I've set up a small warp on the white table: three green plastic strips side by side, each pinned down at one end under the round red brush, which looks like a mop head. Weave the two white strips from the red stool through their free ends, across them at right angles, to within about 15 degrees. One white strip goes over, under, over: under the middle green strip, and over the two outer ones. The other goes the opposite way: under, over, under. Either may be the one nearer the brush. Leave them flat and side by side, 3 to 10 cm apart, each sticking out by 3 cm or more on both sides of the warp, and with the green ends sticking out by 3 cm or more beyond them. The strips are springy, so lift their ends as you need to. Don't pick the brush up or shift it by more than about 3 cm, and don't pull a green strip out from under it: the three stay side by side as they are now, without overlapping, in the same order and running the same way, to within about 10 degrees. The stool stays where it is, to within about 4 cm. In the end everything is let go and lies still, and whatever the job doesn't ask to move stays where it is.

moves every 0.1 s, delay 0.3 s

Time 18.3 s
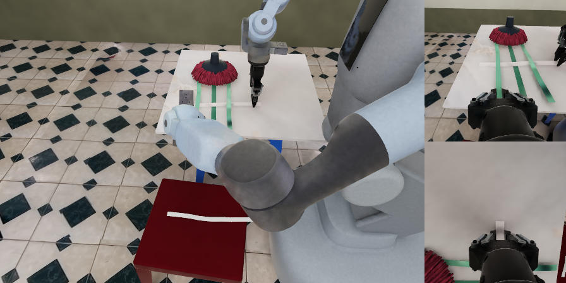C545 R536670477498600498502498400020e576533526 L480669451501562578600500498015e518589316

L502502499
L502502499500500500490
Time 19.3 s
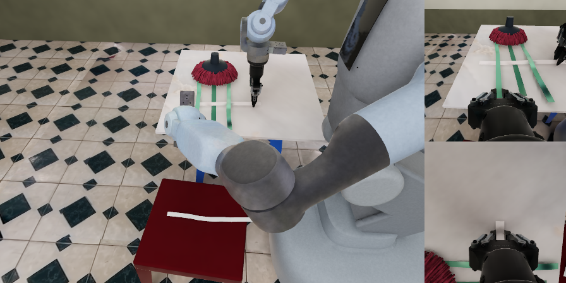C545 R536670477499600498500498400020e575533526 L480669451501562579600501498015e519589316

R499500500500500500521 L500501500500500500518
R500500500500500500516 L500500500500500500514
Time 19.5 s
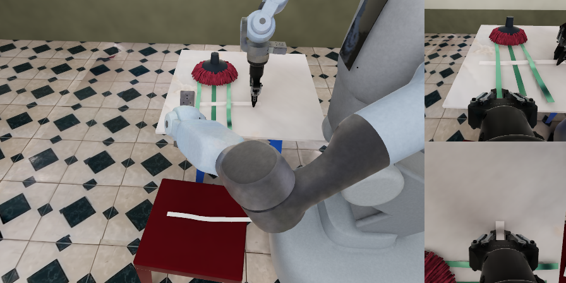C545 R536670477499600498500498400020e575533526 L480669451501562579600501498015e519589316

hold
R500493499e501492498 L499496500
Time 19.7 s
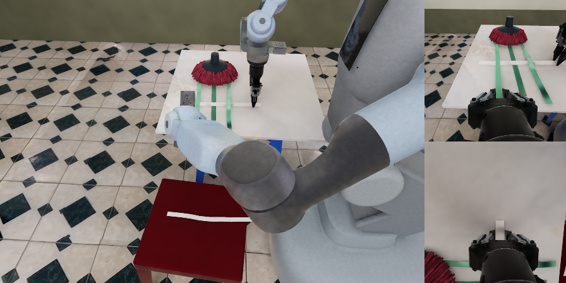C545 R536670477499600498500498400030e575533526 L480669451501562579600501498023e519589316

R500485499e506488499 L499493500
R499471488 L503487500501499500500
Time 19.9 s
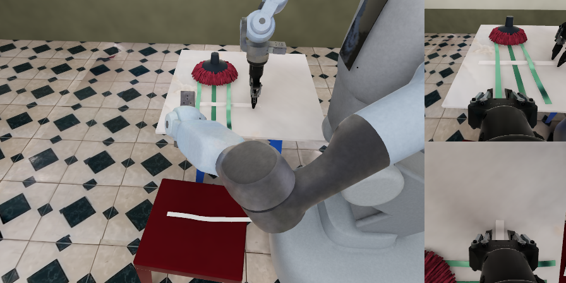C545 R536670477499600498500498400040e575532526 L480669451501562578600501498031e519589316

R500462478 L507482499
R501468454 L515487498502499500500
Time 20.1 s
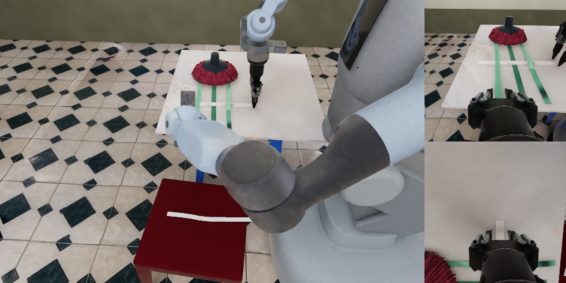C545 R536668477499600498500498400040e576531526 L481669451501562578600501498032e519589316

R501480437 L520494498
R506490428 L525502497502499499500
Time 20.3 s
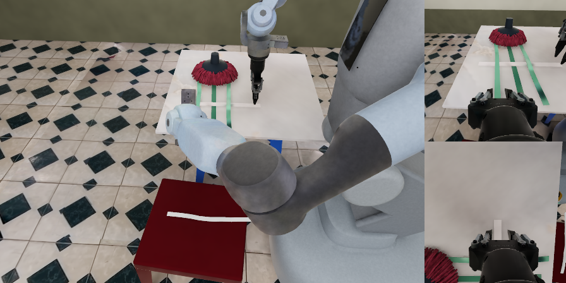C545 R537662475500600498499498400040e576528525 L482667450501562578600501498032e519588314

R507494428e434502464 L525503497e512512487
R507498428500497500500e435512460 L522504497502499499500
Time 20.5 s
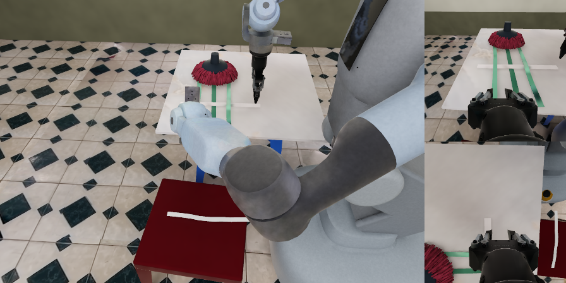C545 R536656464499600498498498400040e571523521 L484664450500561579600502499032e520588311

R506501427 L518502498
R504508429 L513501498
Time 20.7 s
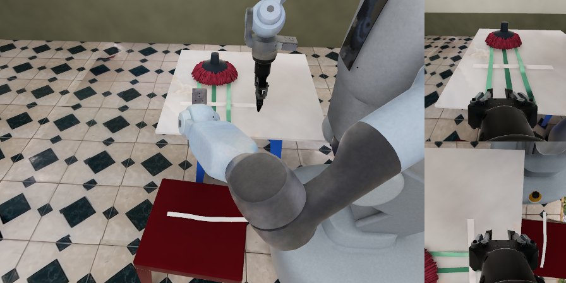C545 R537654450499600498499498400040e557521514 L489665449499560580600501500032e522590309

R501514430500498501500e444533443 L508500499
R500526434e451546444 L503500500
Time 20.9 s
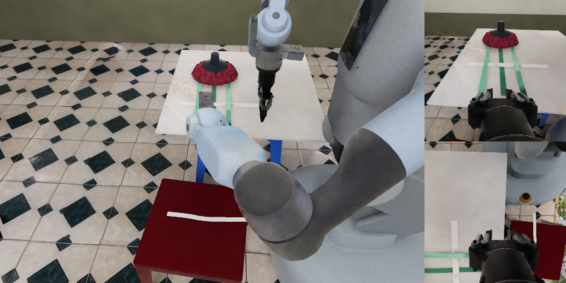C545 R538654435499600498500498400040e543523504 L493666448499559580600501501032e524592307

R500535436
R497548449499499500500
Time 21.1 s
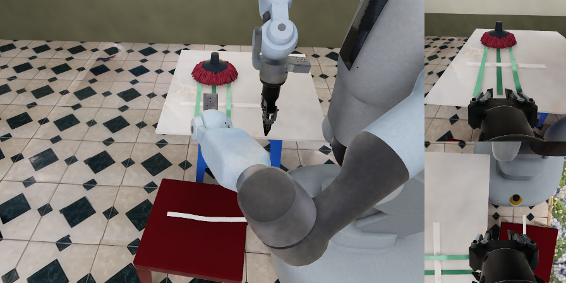C545 R539656420498600499501499400040e531527492 L495666448499559581600501501032e525593305

R494556458
R494563468e492571471
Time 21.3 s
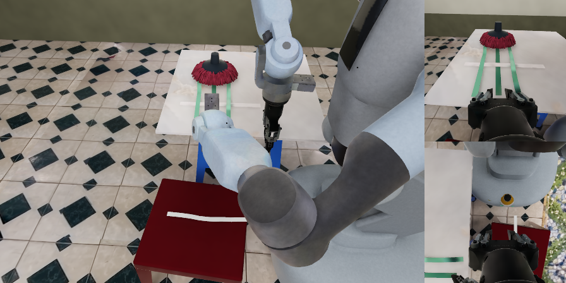C545 R540661407498600498502498400040e521537480 L496666448499559581600500501032e525593305

R492566471e500577480
R498565479500501500500
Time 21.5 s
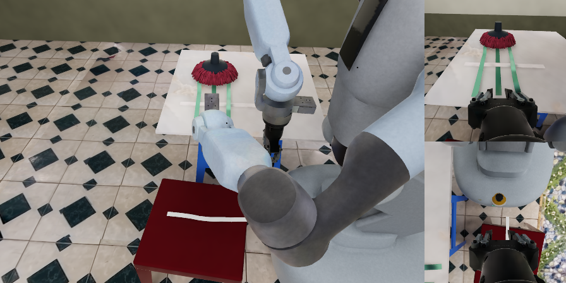C545 R539671396498600497503497400040e516547469 L496666448499559581600500501032e525593305

R497560486
R497550496e514550497
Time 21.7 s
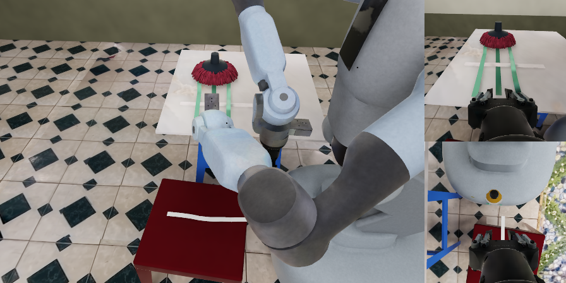C545 R538684390497600497504498400040e514560462 L496666448499559581600501501032e525593305

R497541500e517548507
R500527500
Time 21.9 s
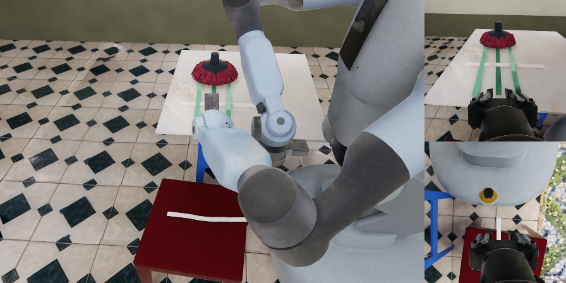C545 R538697386497600497504497400040e515572458 L496666448499559581600501501032e525593305

R499516499
R497507499e506512504
